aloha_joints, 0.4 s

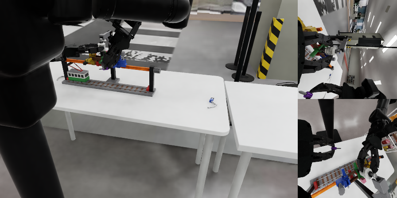R joints -76 -48 80 -104 -63 67 38, 429 -96 199, -7 50 -87, 91 -33 -27, 14. L joints -33 39 -61 -91 51 -8 -4, 576 -7 244, 66 -75 -4, -75 -66 2, 35. Camera -420 -484 559, 84 19 -50, 22 -98 1
[-0.568, 0.678, -1.060, -1.595, 0.895, -0.133, -0.071, 0.42, -1.334, -0.841, 1.390, -1.819, -1.103, 1.165, 0.668, 0.16]

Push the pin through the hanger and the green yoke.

[-0.571, 0.679, -1.059, -1.597, 0.897, -0.134, -0.070, 0.00, -1.334, -0.841, 1.390, -1.819, -1.103, 1.165, 0.668, 0.00]
